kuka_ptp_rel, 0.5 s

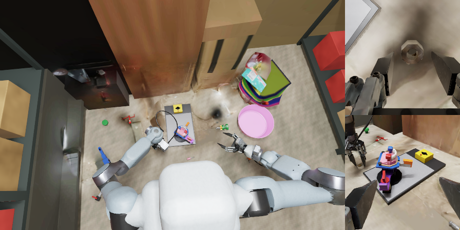R joints -66 13 -29 89 49 43 -19, 317 -271 233, 58 73 -36, 79 -62 0, 75. L joints 40 -63 30 -76 55 -2 69, 356 122 21, 0 -1 -100, -68 73 -1, 45. Camera 51 38 1493, 34 -2 -94, -11 -99 -1

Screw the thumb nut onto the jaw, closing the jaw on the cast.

R: GRIP(74.7)
L: PTP_REL {A1 -0.93, A2 0.03, A3 1.78, A4 1.01, A5 -1.00, A6 0.51, A7 -1.19}
L: GRIP(46.5)
